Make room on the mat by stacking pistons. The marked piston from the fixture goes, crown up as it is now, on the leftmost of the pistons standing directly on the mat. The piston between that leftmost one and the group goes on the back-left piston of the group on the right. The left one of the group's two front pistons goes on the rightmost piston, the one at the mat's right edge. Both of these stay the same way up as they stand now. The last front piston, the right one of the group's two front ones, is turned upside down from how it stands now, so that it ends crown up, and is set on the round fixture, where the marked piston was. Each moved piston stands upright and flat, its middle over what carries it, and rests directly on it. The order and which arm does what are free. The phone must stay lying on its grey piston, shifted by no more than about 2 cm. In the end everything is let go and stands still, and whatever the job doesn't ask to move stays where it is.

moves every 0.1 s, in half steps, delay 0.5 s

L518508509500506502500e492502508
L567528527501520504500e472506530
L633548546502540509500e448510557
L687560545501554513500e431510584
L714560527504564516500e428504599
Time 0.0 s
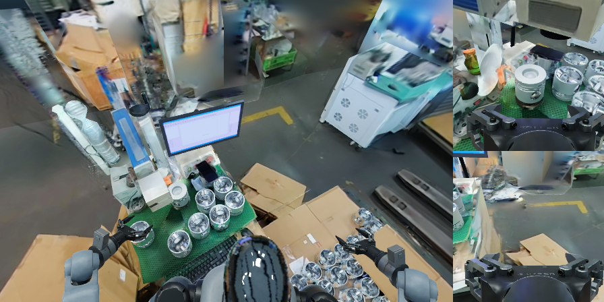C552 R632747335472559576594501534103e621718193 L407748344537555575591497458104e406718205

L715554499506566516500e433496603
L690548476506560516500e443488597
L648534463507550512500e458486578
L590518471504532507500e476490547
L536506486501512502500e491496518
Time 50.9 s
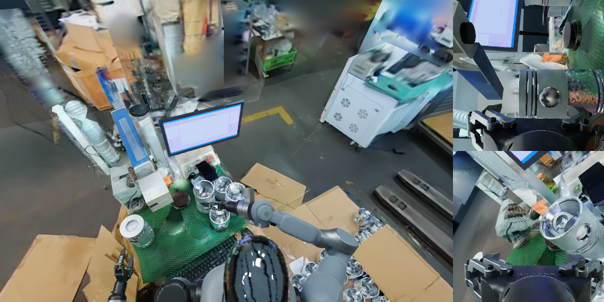C552 R471751365420552530560569541103e616736319 L389768318498501600500600499103e433712185

R564570522519506443500e419380542
R573548537519508451500e434398525
R563530535516506461500e447422513
R543514527512506476500e467452506
R516504510506502491500e487480501
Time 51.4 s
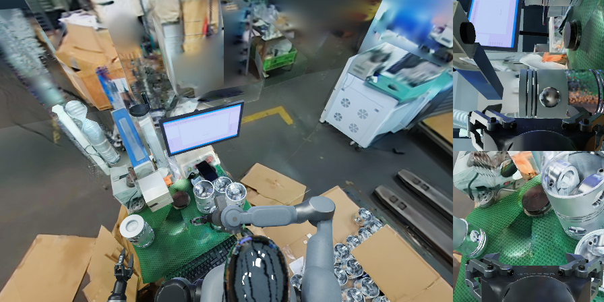C552 R468774356453583530583531546103e595711341 L389768318498501600500600499103e433712185

R504500501
hold
hold
hold
R498512501500500500460
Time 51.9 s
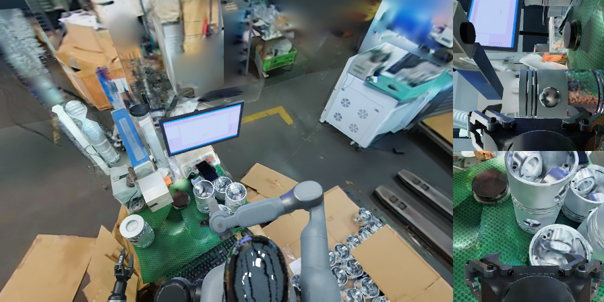C552 R481781363479589542590501543103e582693346 L389768318498501600500600499103e433712185

R494522507500500500460
R492528506498500500460
R492526506498500500460
R495524505498500500471
R495522503500500500484
R495518503
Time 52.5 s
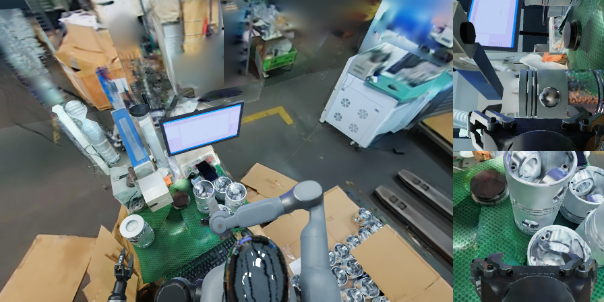C552 R481783363479588542590500544074e582693346 L389768318498501600500600499103e433712185

R496516501
R497516503
R495516503
R496516501e500526498
R496514501e502528499
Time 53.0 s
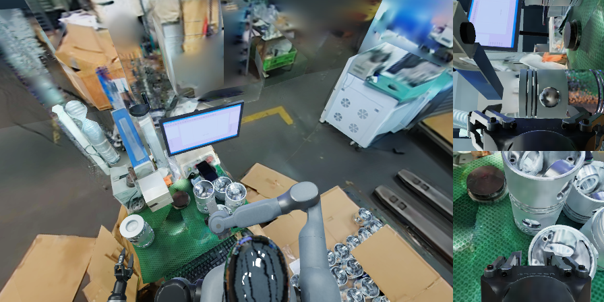C552 R479788365479588542590500544034e580696346 L389768318498501600500600499103e433712185

R500512500
R501510504
R499510504
R500512502
R498512500
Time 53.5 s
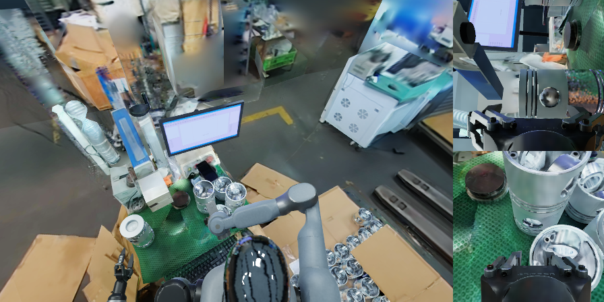C552 R478792366479588542590500544034e580699346 L389768318498501600500600499103e433712185

R496512499e500524498
R496512499e502526499
R498512500
R499510504
R499510504
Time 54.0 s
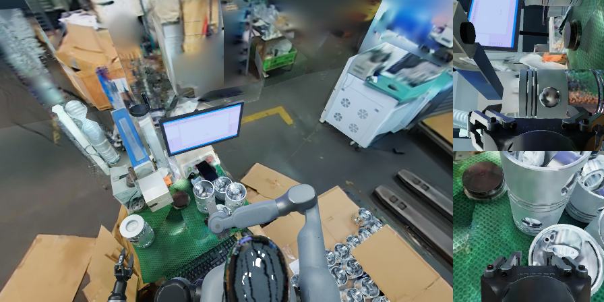C552 R479793367479588542590500543034e580701346 L389768318498501600500600499103e433712185

R500508500
R499506498
R499504498e502514499
R499504498e502512499
hold
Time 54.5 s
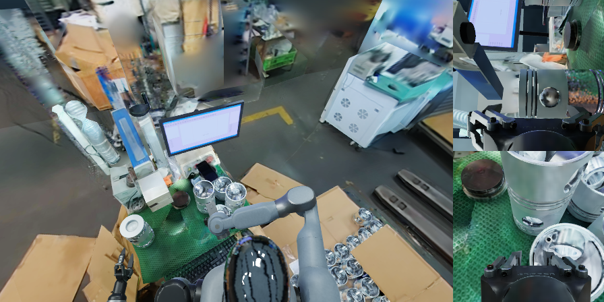C552 R478796368479588542590500543034e580704346 L389768318498501600500600499103e433712185

hold
hold
R500500500498500500465
R500500500498500500465
R500498500500500500477
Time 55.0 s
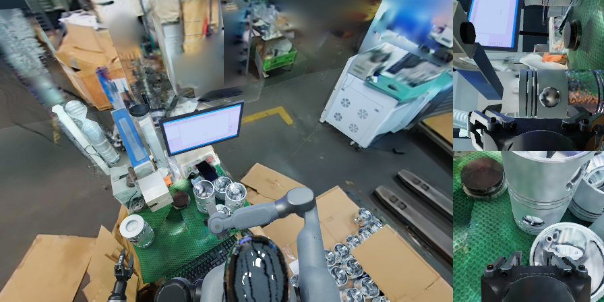C552 R478796367479588542590500544034e580706346 L389768318498501600500600499103e433712185

R498498500500500500490
R498500500500500500490
R498500500500500500490
hold
hold
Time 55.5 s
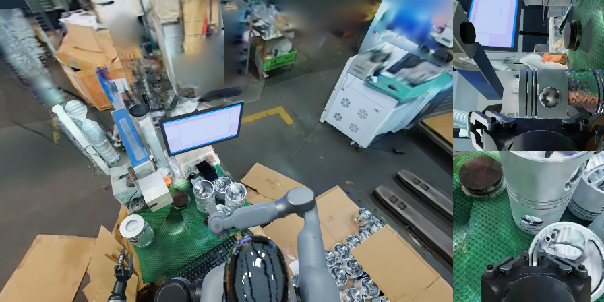C552 R478796368480589541590500544011e580706346 L389768318498501600500600499103e433712185

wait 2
R495490495
R490482491
R489454493
R492430500
R494410509
R499404512
R501436513
R499470512e504472501
R502490509e502482500
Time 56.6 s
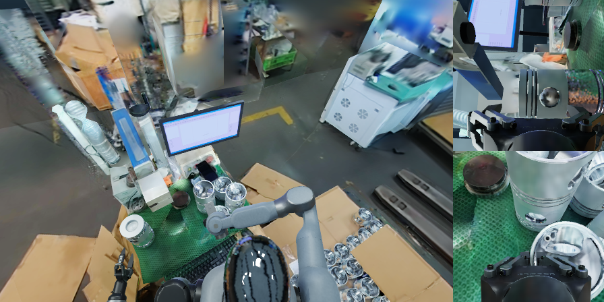C552 R477791364480590539590501544010e579703346 L389768318498501600500600499103e433712185

R501488511
R499488510
R500488508
R499490506
R499494504
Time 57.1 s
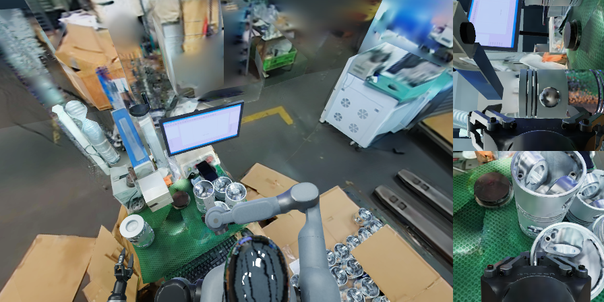C552 R477781365480590540590501544010e580697346 L389768318498501600500600499103e433712185

R499496504
hold
R498500500500500502490e504502499
R496506493497498505490e511506499
R490512483491498510490e517512498
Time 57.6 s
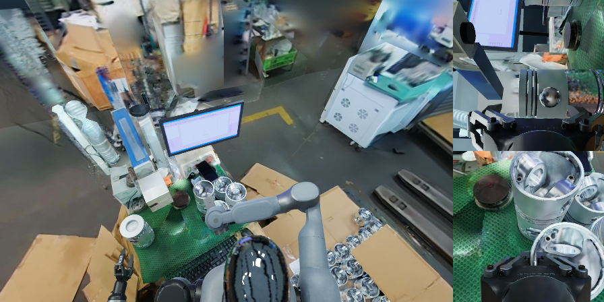C552 R477779366480589541590500544010e580696346 L389768318498501600500600499103e433712185

R483518469484496515490e524520496
R477520459481494518490e531526493
R473518450478494523490e537532491
R472514441475494527490e544536488
R467508434471494532490e549540486
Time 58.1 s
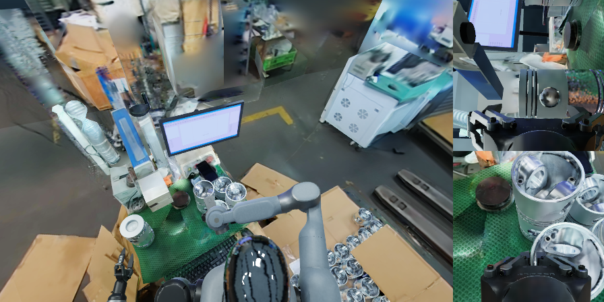C552 R476780365476589539590504544010e582697346 L389768318498501600500600499103e433712185

R462500429468494535490e552542480
R463488425465494539490e555544477
R464474421464494543490e561546470
R466460421465496547490e563548464
R470446422465496549490e564548460
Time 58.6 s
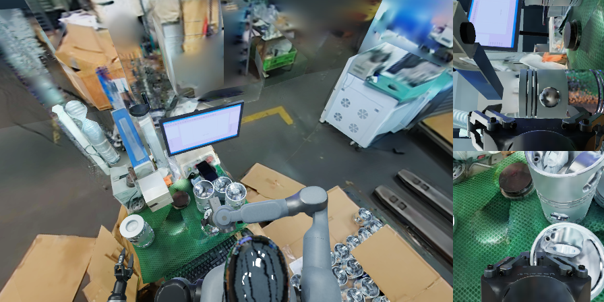C552 R469783353455587520583532545010e592704343 L389768318498501600500600499103e433712185

R475430426463498550490e563546454
R484414434462500552490e564544450
R494400443464502555491e566540444
R506390450465504557491e565536440
R519382459465506557491e561532437
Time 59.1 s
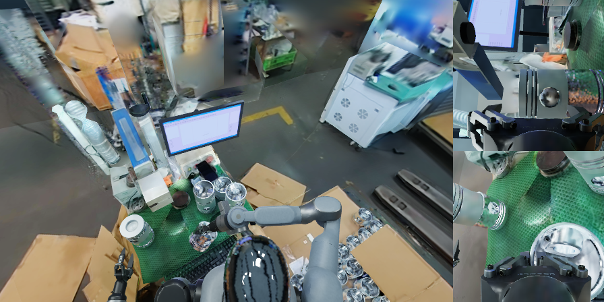C552 R461776336426567495562571533010e607714335 L389768318498501600500600499103e433712185

R532376473467508558491e560528435
R543372484469510558491e556524432
R556374491469510558491e552518433
R566378498472512555491e548512432
R577384507472514553491e546508433
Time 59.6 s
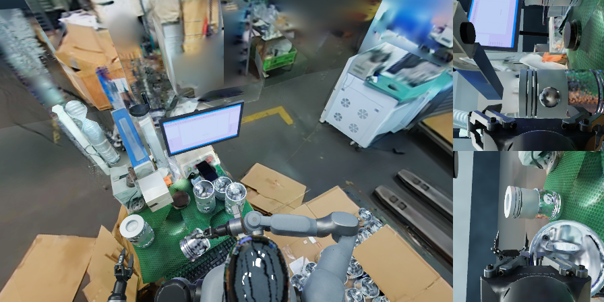C552 R462753326404524485523597507009e623723322 L389768318498501600500600499103e433712185

R586388511475514551491e541502434
R592398513477512550491e537498437
R593408515478514546491e533496442
R593418517479514542491e528492445
R591428515482514539491e525490451
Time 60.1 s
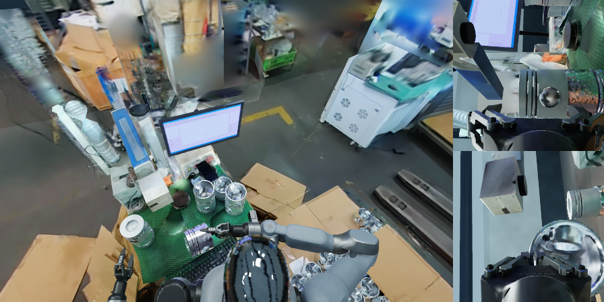C552 R477725328403476497477596486009e637726305 L389768318498501600500600499103e433712185

R585436513485512535491e521490456
R580446512488512532491e518490463
R570456509489510528491e514492469
R556464506490506522491e511492474
R543472503491504518491e507494481
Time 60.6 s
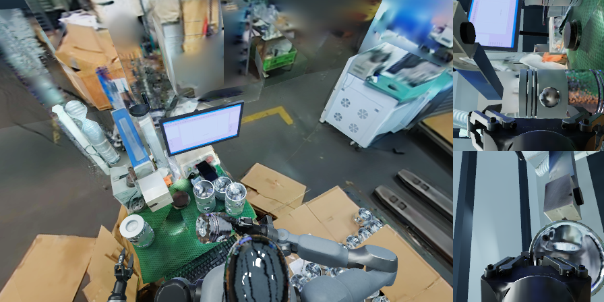C552 R500706334417446516444580478009e645725290 L389768318498501600500600499103e433712185

R529476499494502515491e504498491
R516484496496500509491e501500496
R509488496496500507491
R507488496496500507491
R507488496496498507491
